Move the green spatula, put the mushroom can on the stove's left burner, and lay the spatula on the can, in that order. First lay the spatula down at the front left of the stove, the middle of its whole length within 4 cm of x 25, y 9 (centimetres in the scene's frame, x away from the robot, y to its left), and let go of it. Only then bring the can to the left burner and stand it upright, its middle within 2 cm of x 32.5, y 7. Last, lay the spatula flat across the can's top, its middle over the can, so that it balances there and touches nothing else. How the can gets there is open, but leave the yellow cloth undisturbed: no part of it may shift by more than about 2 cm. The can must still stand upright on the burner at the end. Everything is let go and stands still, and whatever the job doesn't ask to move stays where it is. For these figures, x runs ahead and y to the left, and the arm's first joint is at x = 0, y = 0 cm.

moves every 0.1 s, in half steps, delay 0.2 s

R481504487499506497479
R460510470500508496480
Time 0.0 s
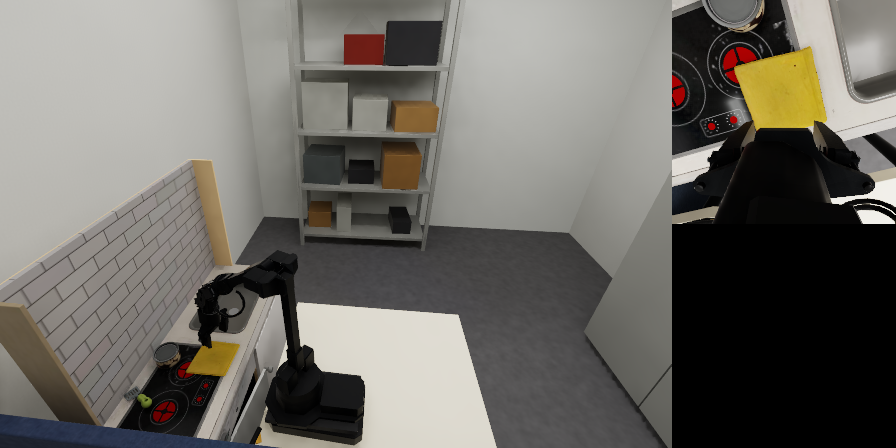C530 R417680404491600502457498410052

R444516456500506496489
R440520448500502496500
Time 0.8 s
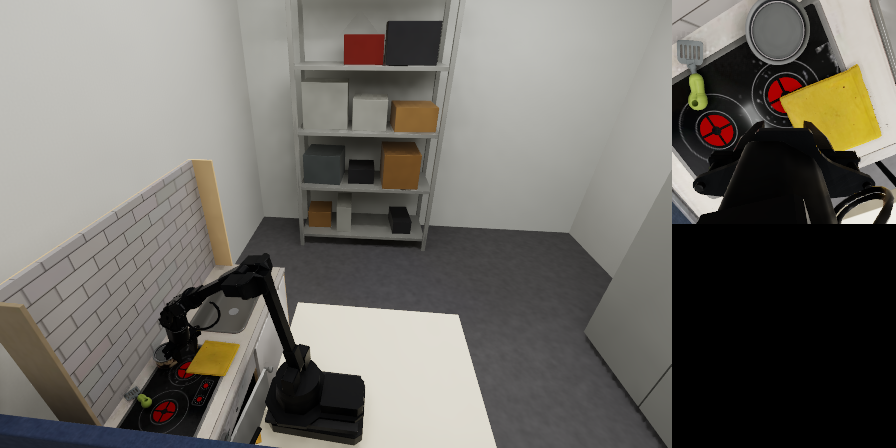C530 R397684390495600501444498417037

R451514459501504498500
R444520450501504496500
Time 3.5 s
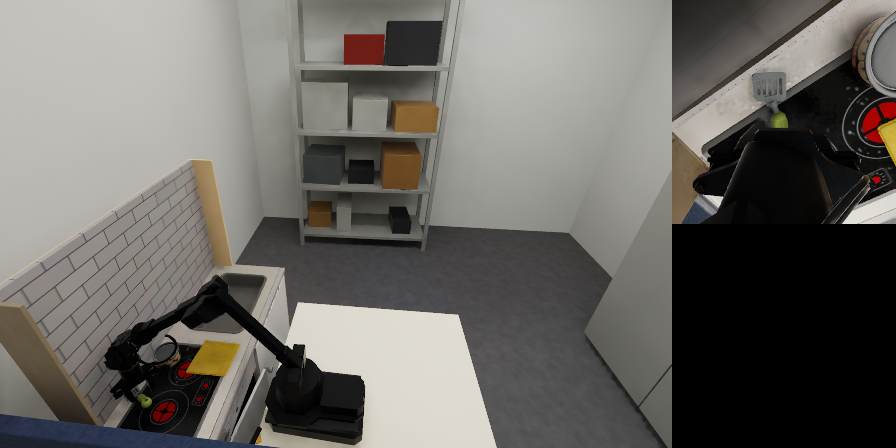C530 R378695374501600500436500423037

R498514499502488501500
R498514499
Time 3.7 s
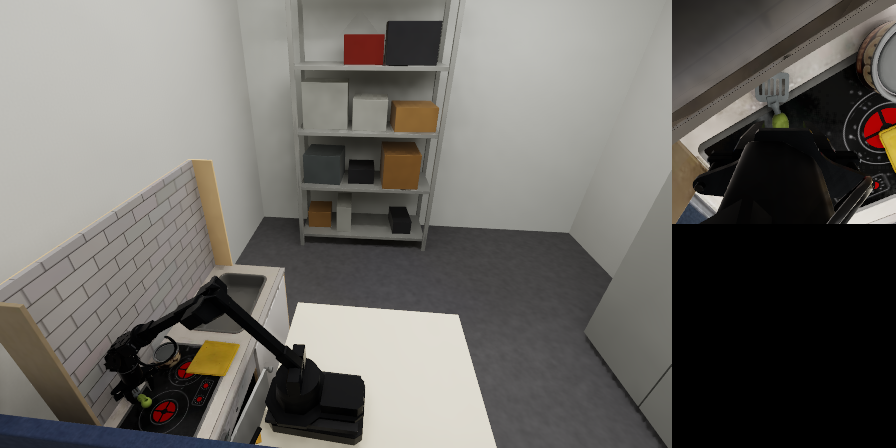C530 R378697374501600500441501419037

R500514500
R502516501
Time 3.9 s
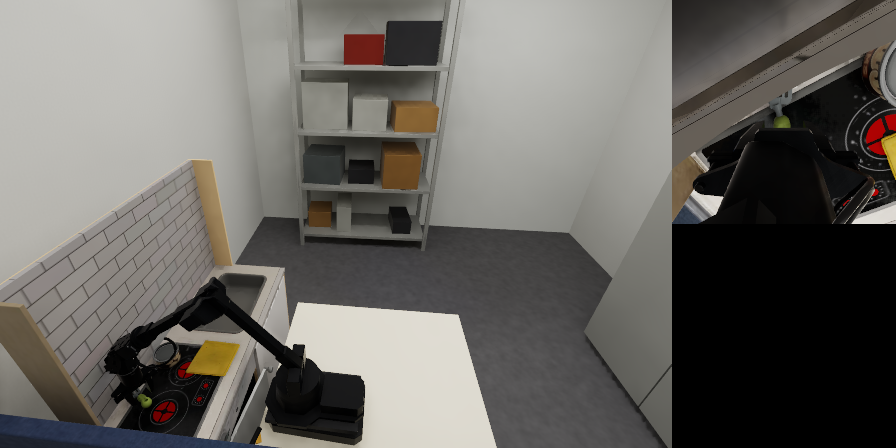C530 R377698374500600501442501418037

R502518501
R502514501
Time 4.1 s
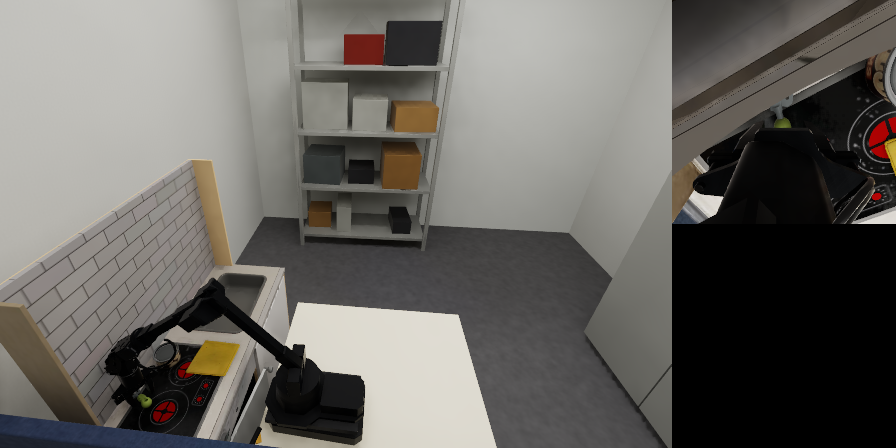C530 R377699374500600501442501418037

R502512501
R502512501
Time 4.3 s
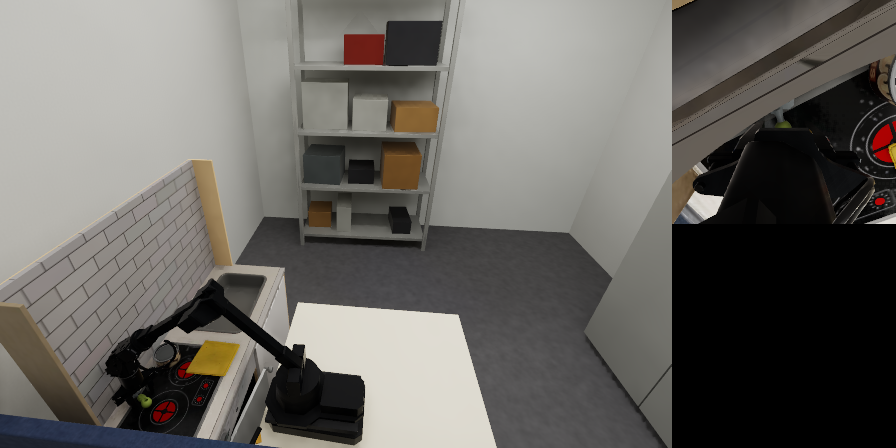C530 R377701374500600501442501418037

R502514501
R502514501
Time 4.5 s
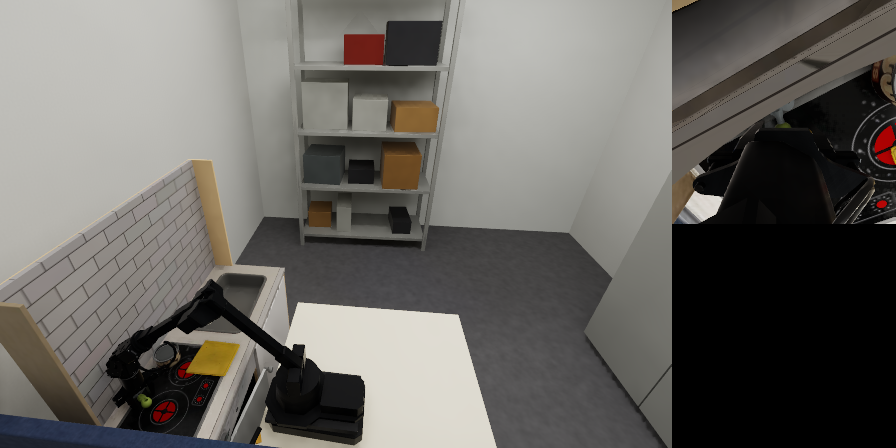C530 R377702374500600501442501418037

R504516501
R500500500500500500500
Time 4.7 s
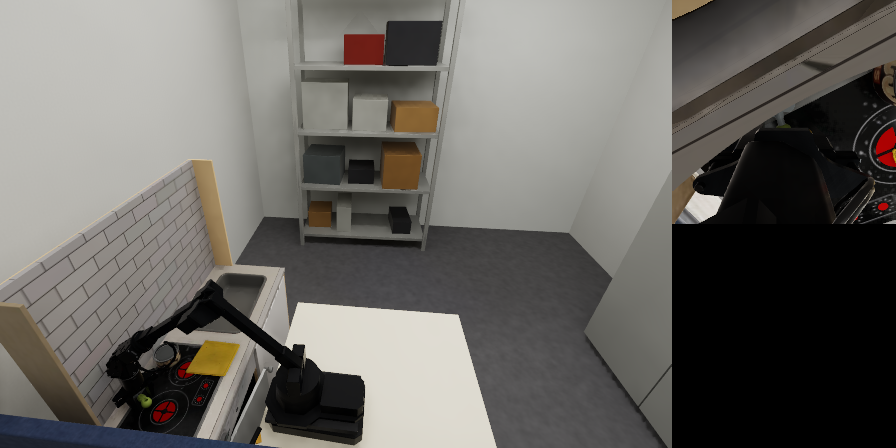C530 R377702374499600501442500418037

R500500500
R502504501
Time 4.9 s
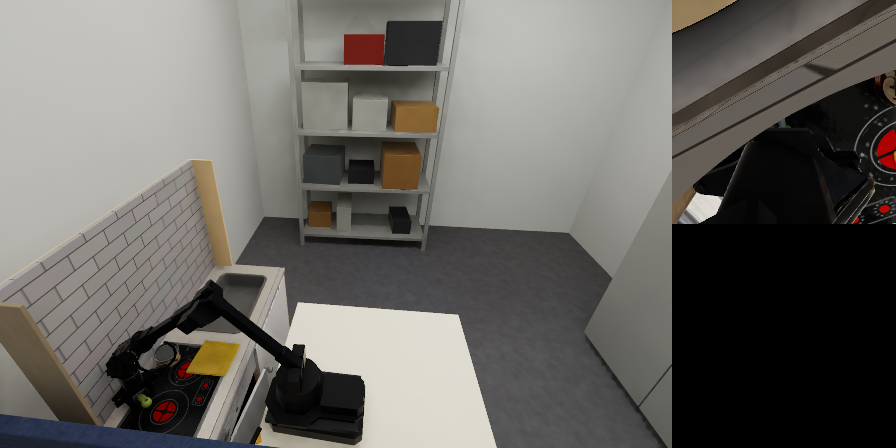C530 R376702374498600501443500418037

R504506500
R502504501501500498463
R502504501501500498463
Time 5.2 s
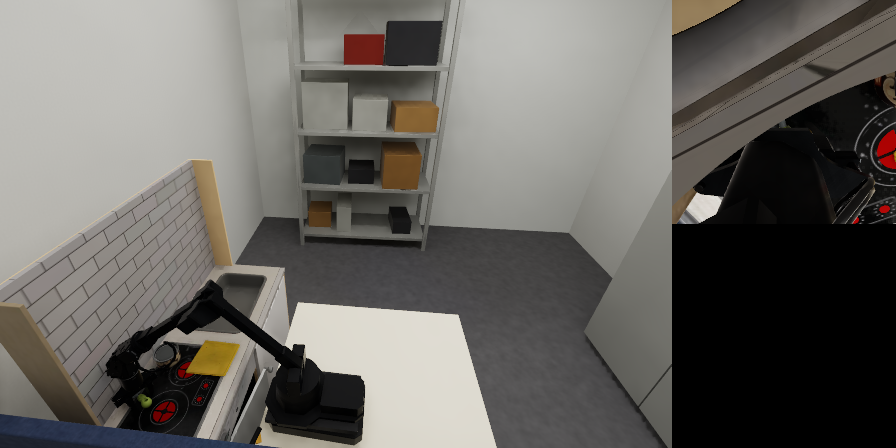C530 R376702374498600501443500418037

R504504501501498498478
R504504501500498500484
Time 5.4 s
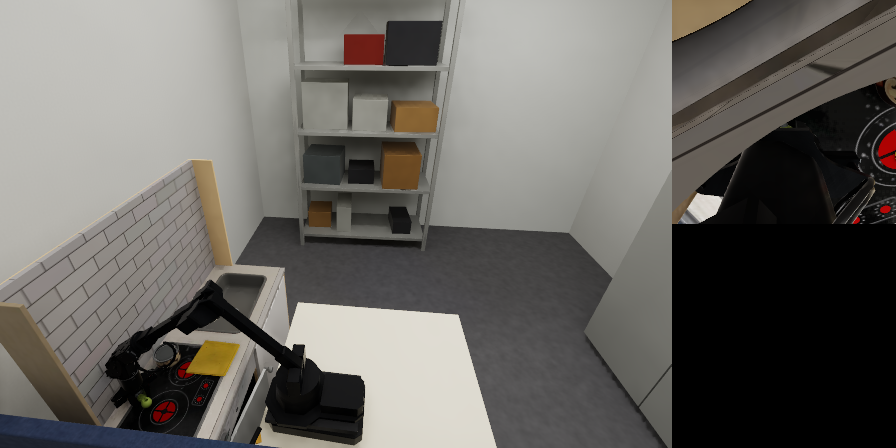C530 R376702374498600501443500418017

R503504503500500500484
R500502500500500500484
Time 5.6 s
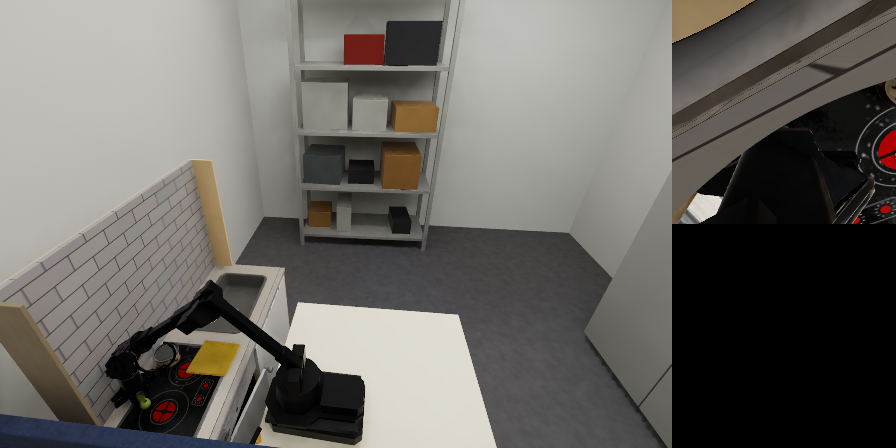C530 R376702374498600501443500418017

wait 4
R499486502
R499470502
R504456500501488498490
R508446496501476498490
R526448486499468502490
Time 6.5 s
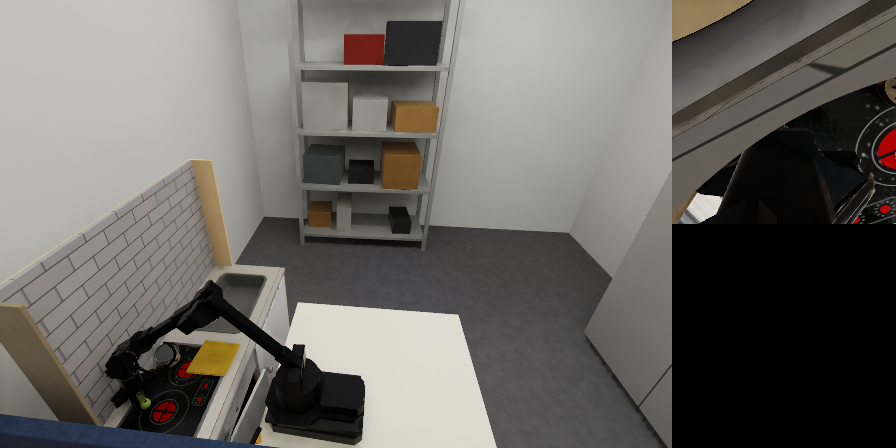C530 R377700374500600501446501416017

R548462479499464502490
R562476470498464499490
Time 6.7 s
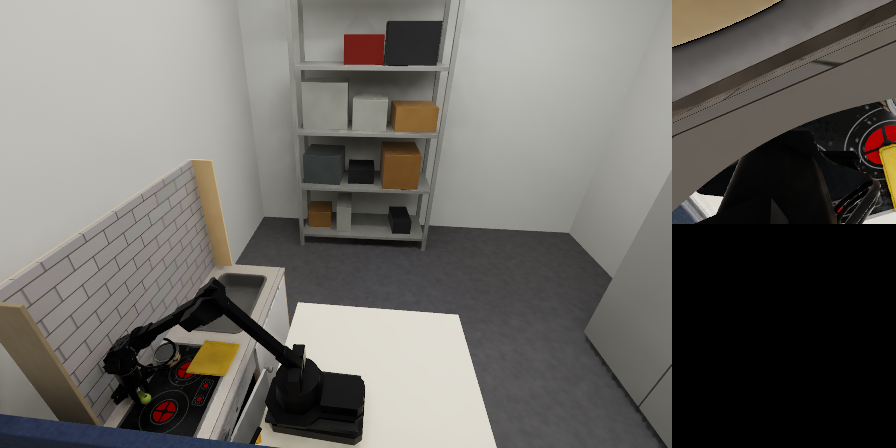C530 R379695374500600501456501410017

R564482466498466499490
R541484477499478502490
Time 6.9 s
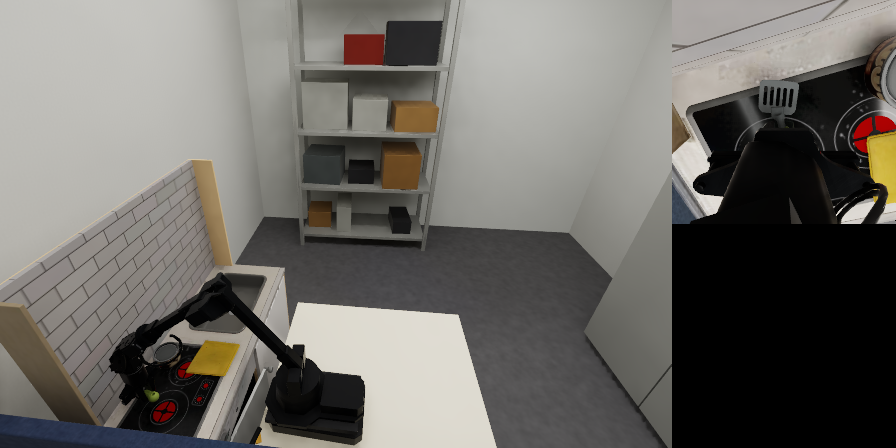C530 R387694371501600502471502404017

R541486477499478502490
R555488471499468502490
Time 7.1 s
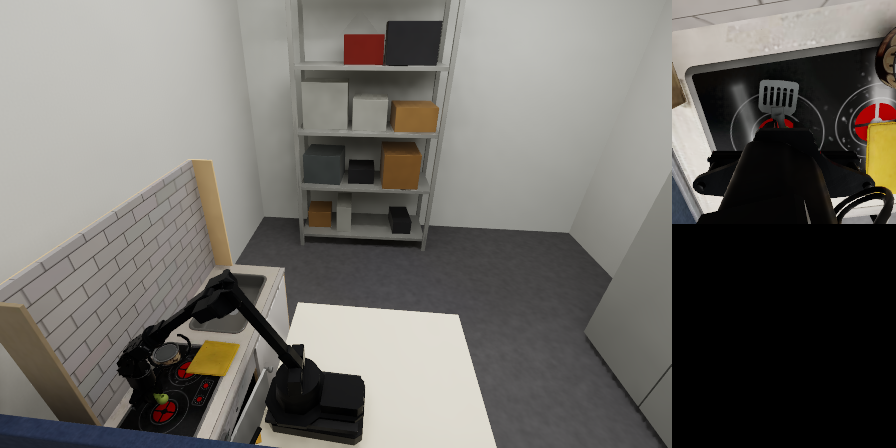C530 R391694369501600502477502403017

R543488475499478502490
R539488476497478501490
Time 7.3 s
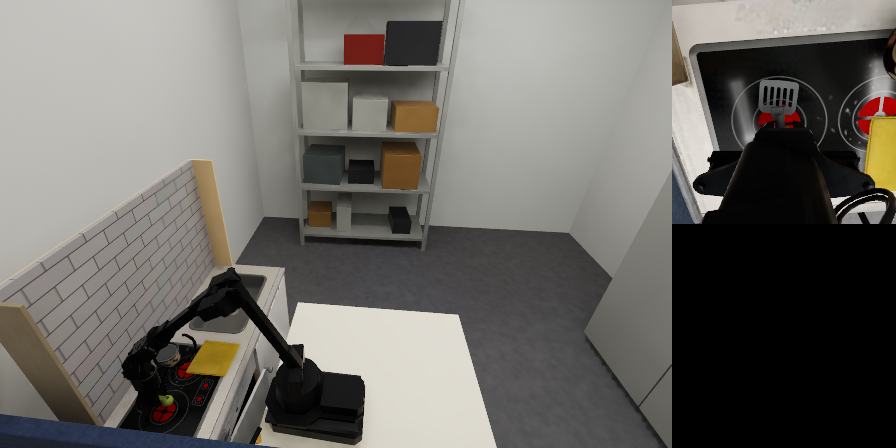C530 R396694367501600502488502401017

R549492476497468501490
R557496472498464499490
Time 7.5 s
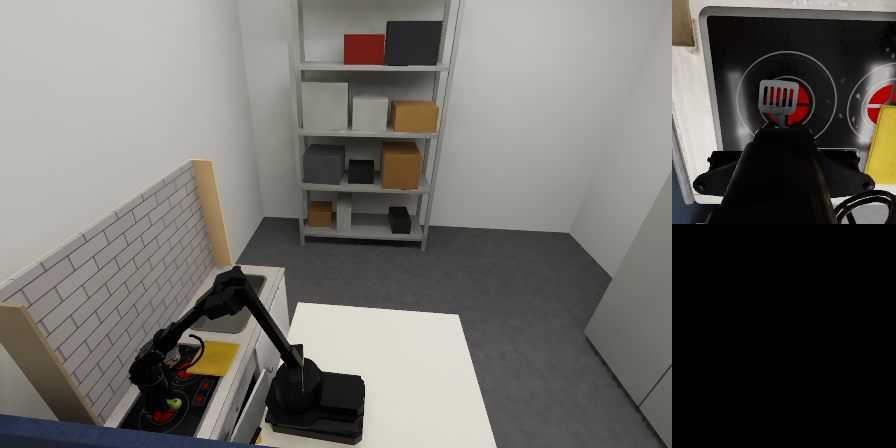C530 R401694365501600502499502400017

R553496471498464499490
R546504474497464501490
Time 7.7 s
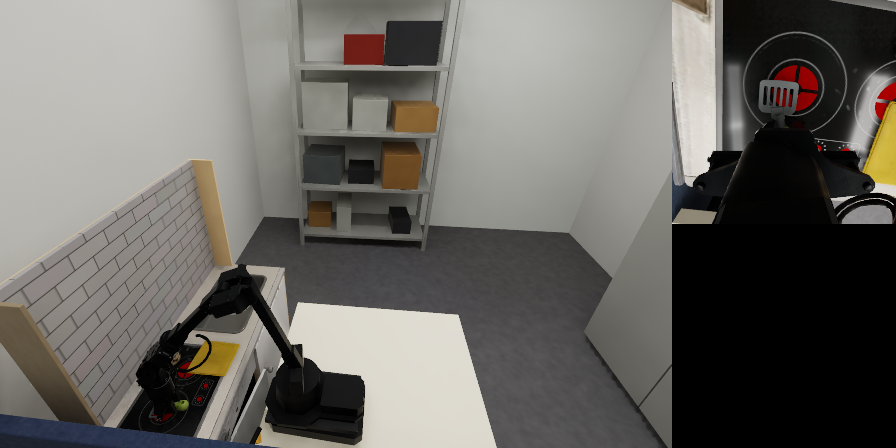C530 R406694363501600502510502400017

R538508478499466502490
R524504486500480500490
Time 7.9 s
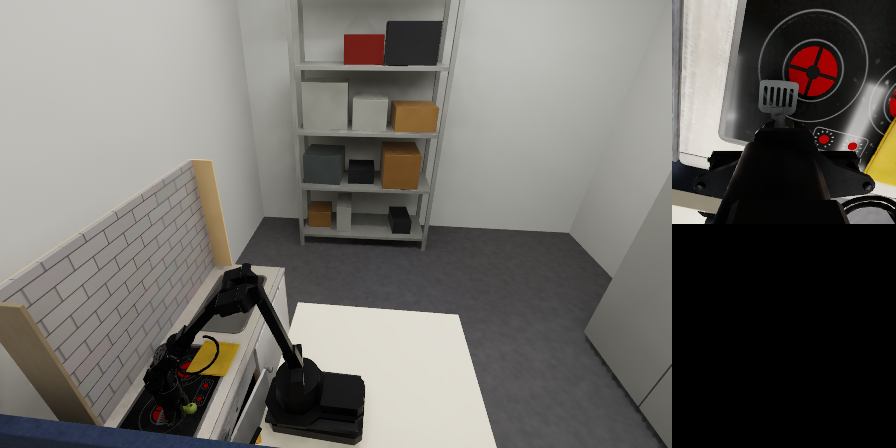C530 R410695360501600502523501403017

R515506488498482499490
R507510492497478501490
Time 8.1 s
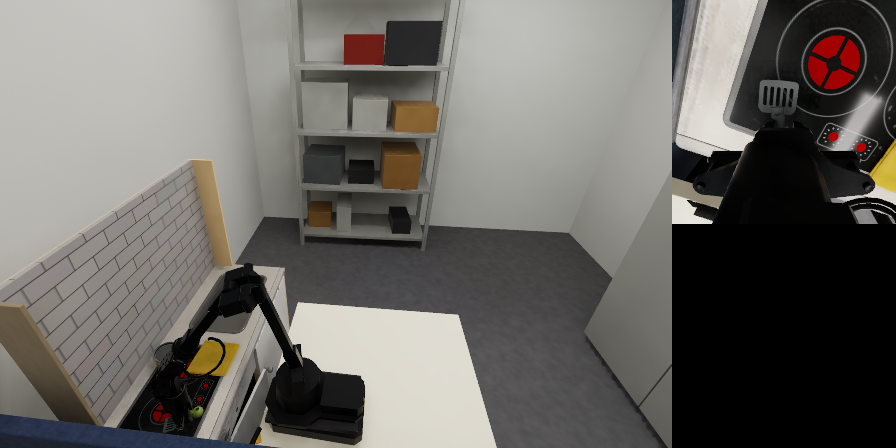C530 R414696359501600502533501405017

R509514493498480499490
R508506495498488499490
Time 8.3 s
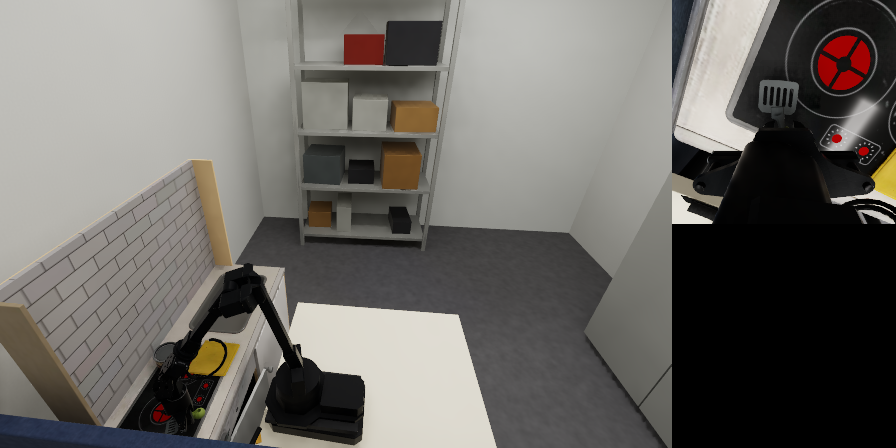C530 R414697359499600501541502409017

R506508496
R503510497
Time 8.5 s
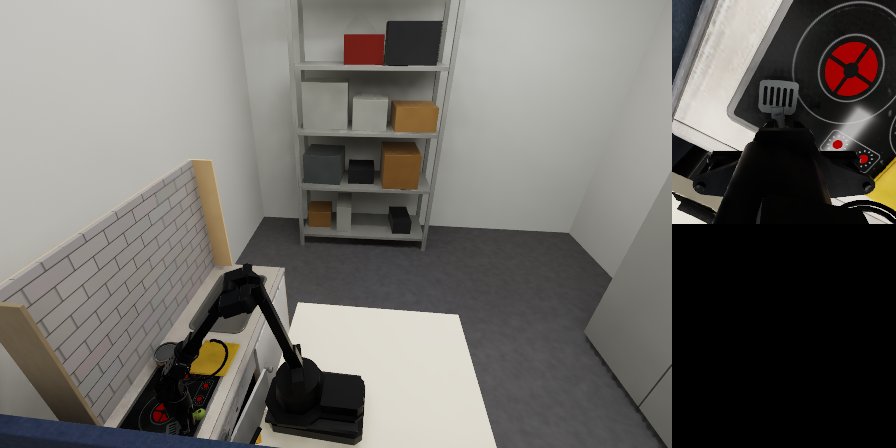C530 R414698358500600501544501410017

R501512496
R502512494
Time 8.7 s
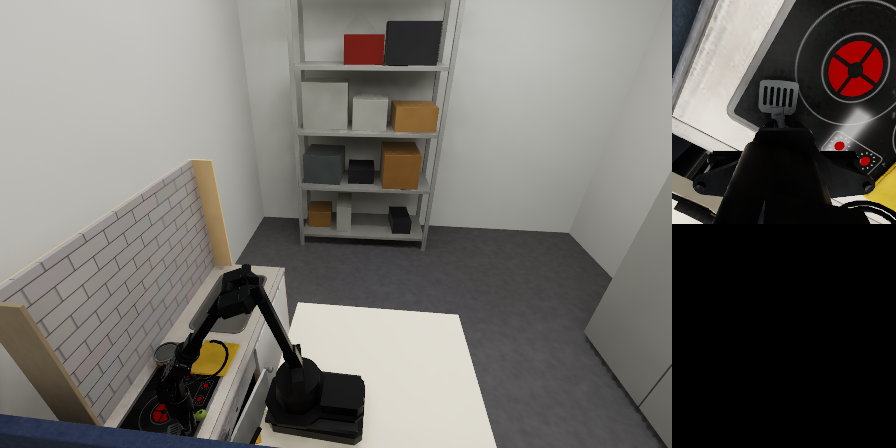C530 R414699358499600501544501410017

R503512497
R503506497500502500516
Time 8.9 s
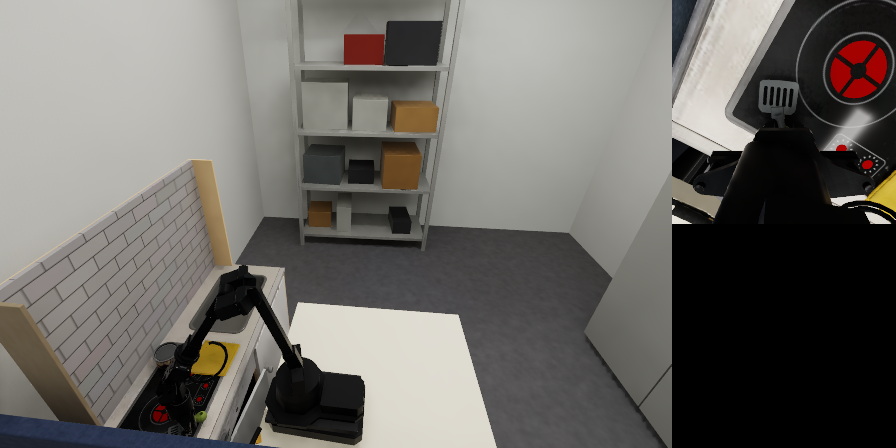C530 R414701358499600501544501410017

R503500497500502500516
R503498497498500499513
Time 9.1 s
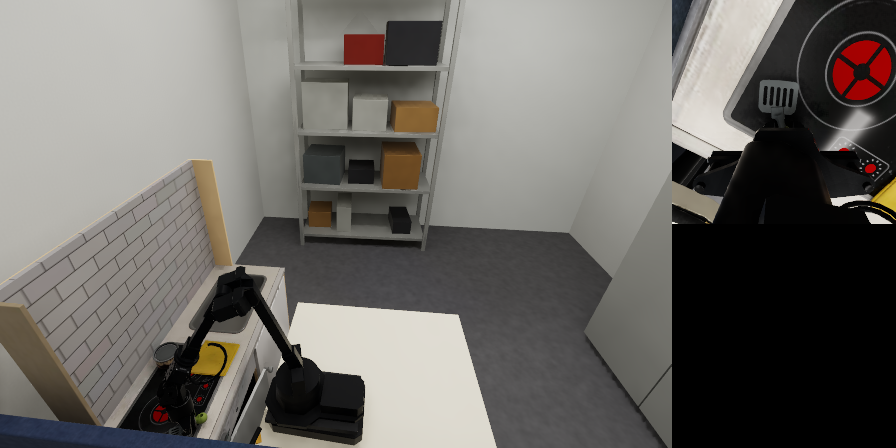C530 R414702358499600501544501410024

R501498496
R501498496
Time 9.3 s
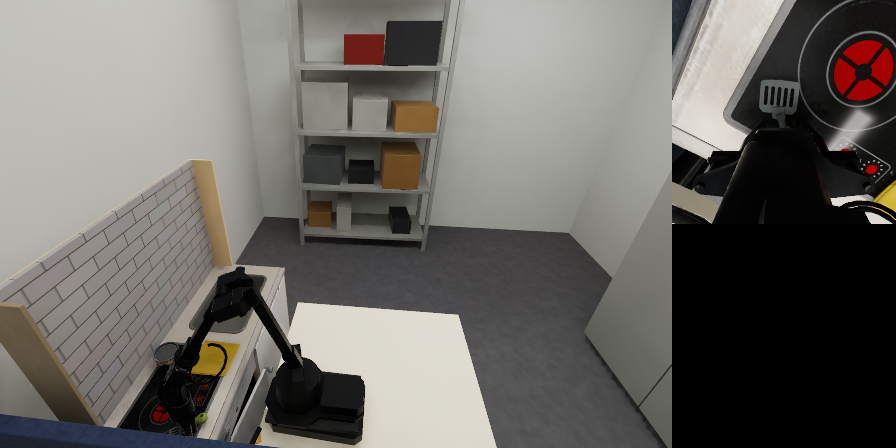C530 R414702358499600501544501410031

R501498496
hold
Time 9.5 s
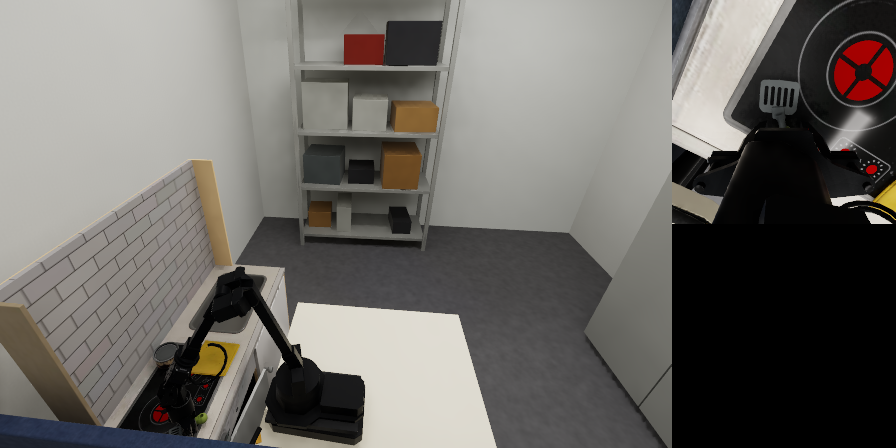C530 R414702358499600501544501410031

hold
hold
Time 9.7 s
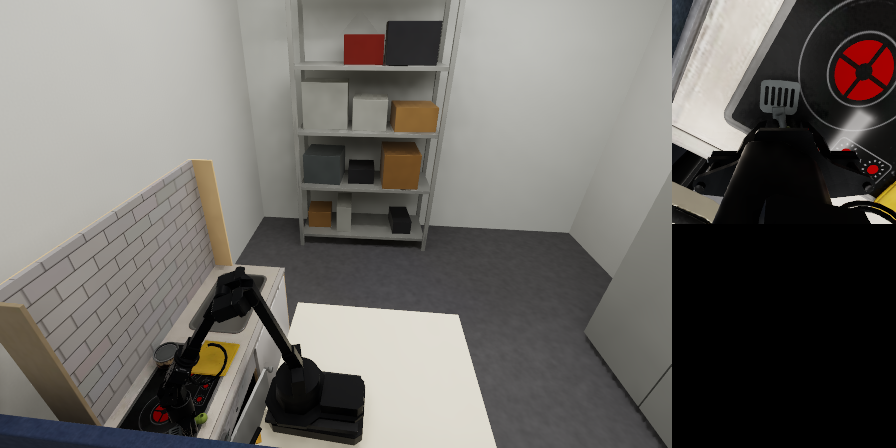C530 R414702358499600501544501410031

hold
hold
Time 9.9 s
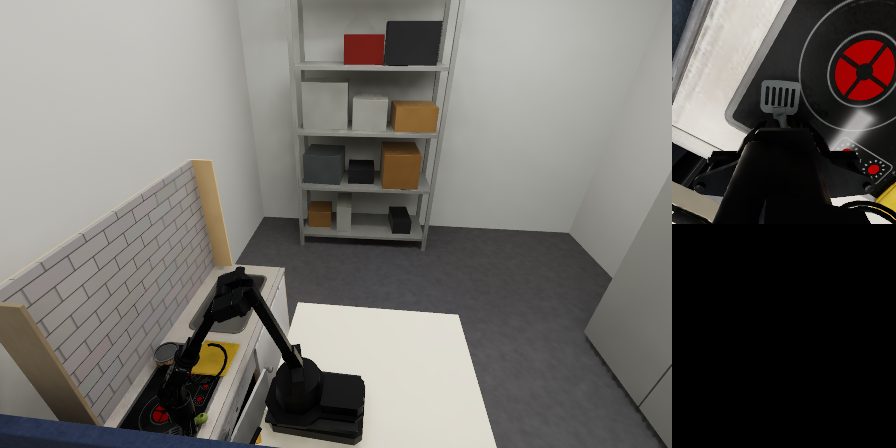C530 R415702358499600500544501410032

R500484500
R500468500
R497450503502508501492
R492436505501516503492
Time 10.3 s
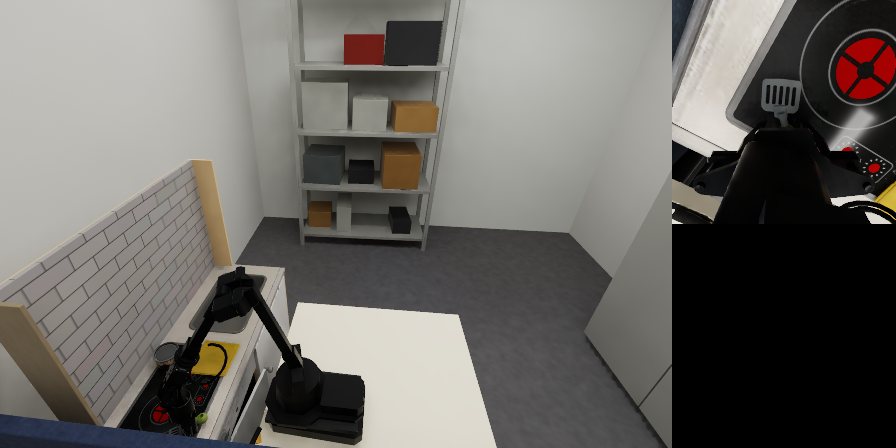C530 R415700358501600501544500410031

R475444523499518504495
R456456544500520504500
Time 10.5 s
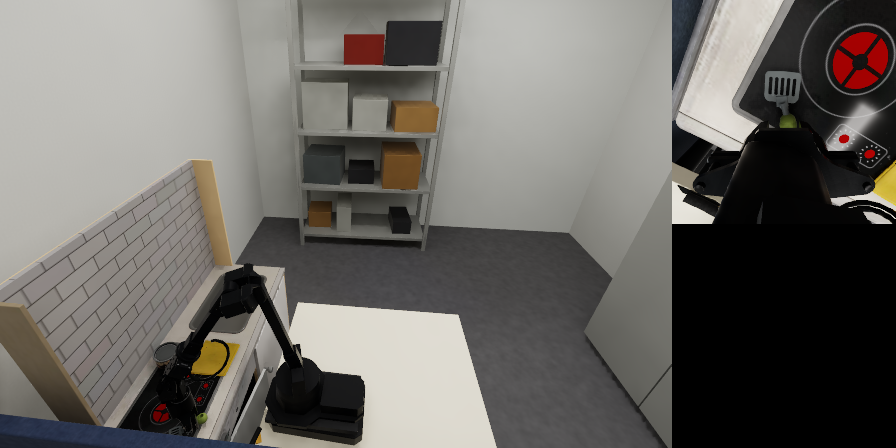C530 R417695358503600501539499408025

R460470545501518503500
R456482550501518503500
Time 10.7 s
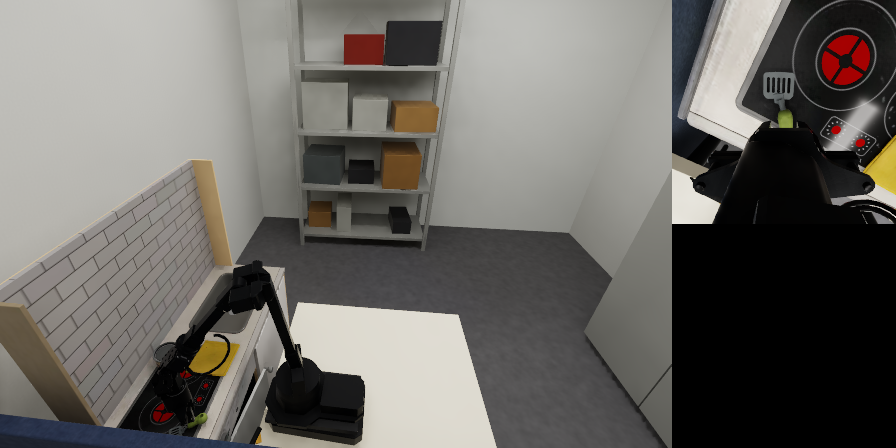C530 R413690360502600500535500406024

R452492555502518501500
R451494559500518500500
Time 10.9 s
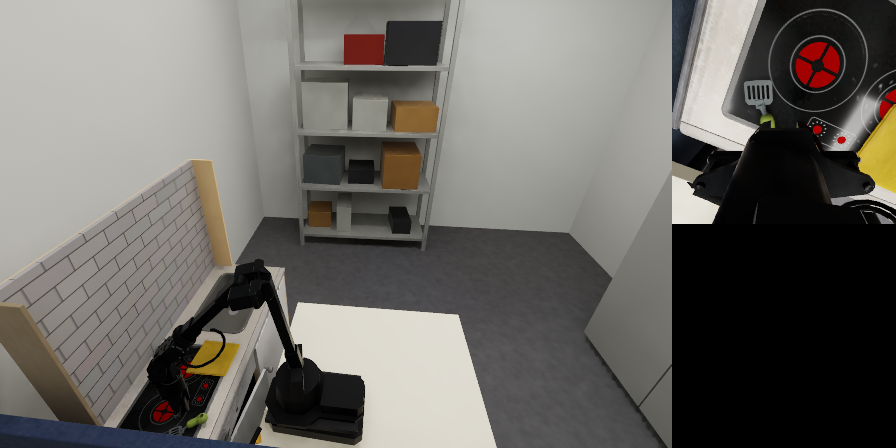C530 R409688364500600500529500404024

R454500560500516500500
R454502562502518501500
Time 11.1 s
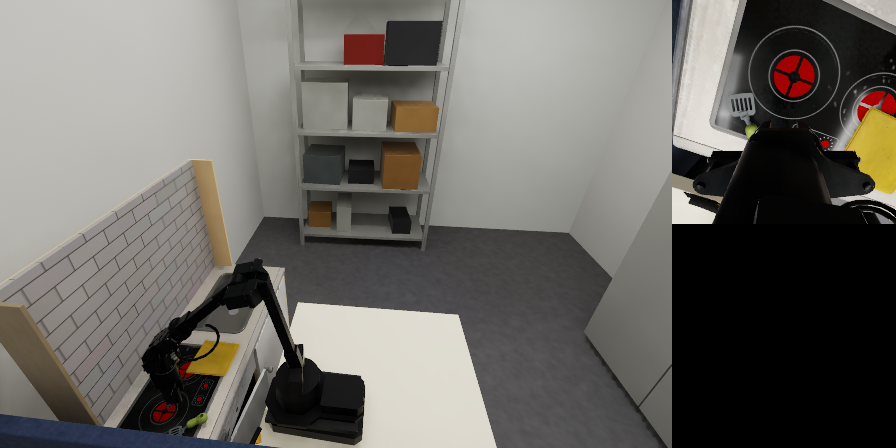C530 R404687369500600500523500403024

R455502558503518499500
R457502559501518498500
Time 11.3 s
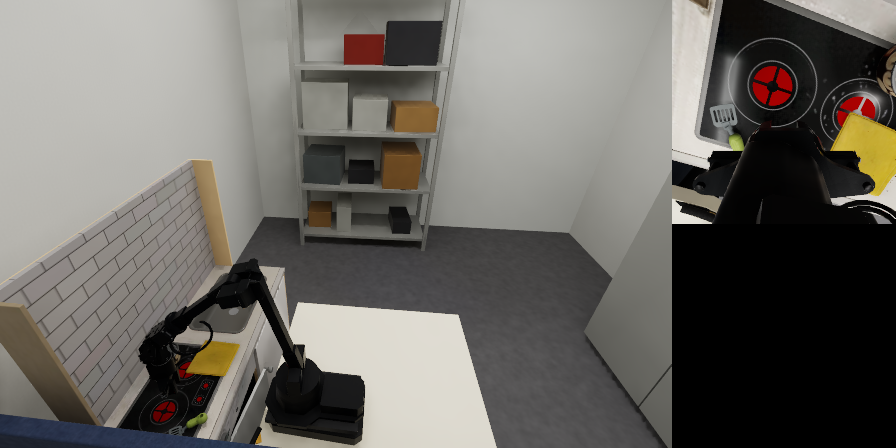C530 R399687375499600500518500402024

R453502564500520500500
R460502558500518500500
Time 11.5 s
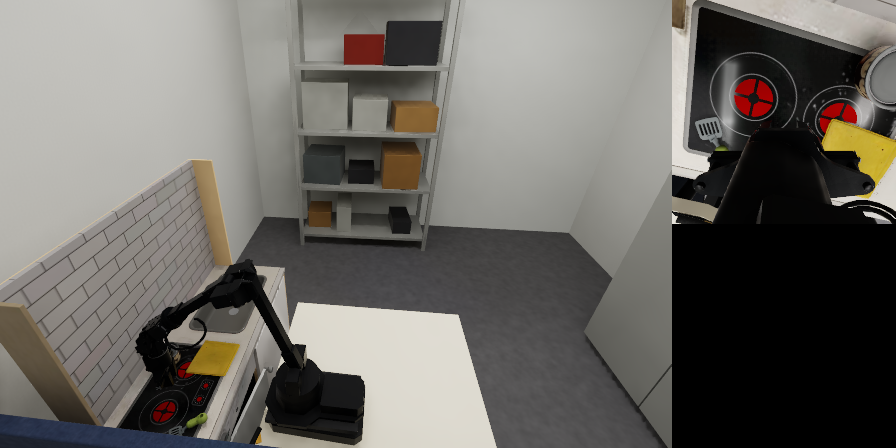C530 R393687381499600500511500401024

R464504553501518498500
R468504546501516498500
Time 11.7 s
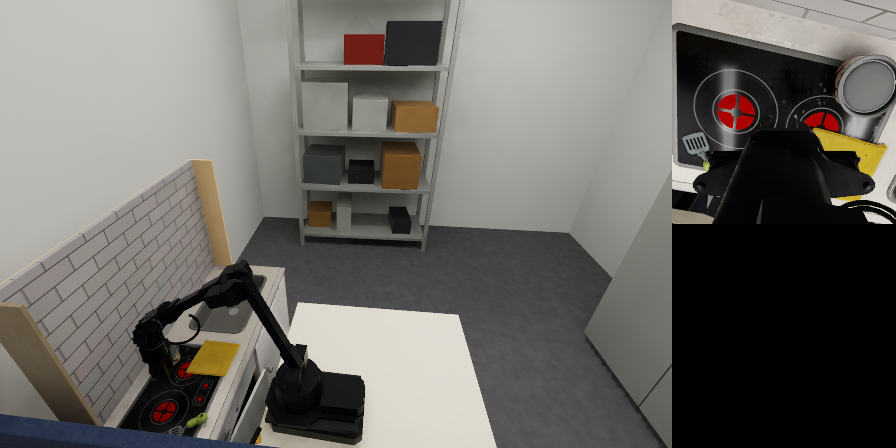C530 R390687385499600500507500400024

R473504539502514501500
R479504533503514499500
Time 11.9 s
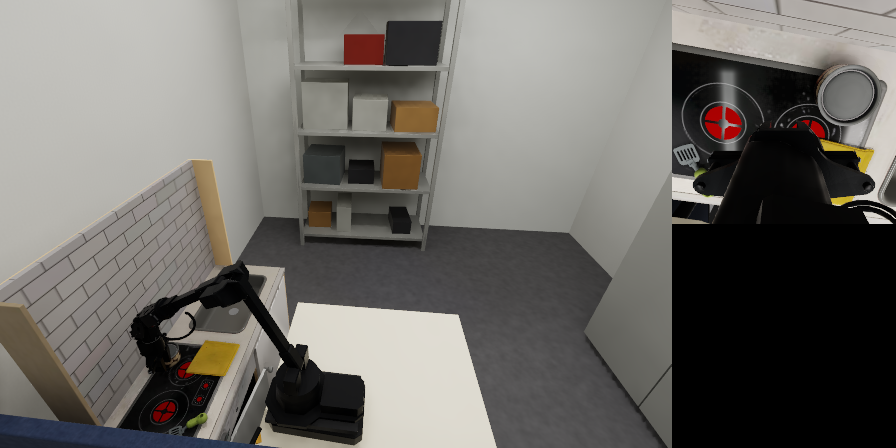C530 R387687389499600500504500400024

R488502521501508498500
R491508518500506500500
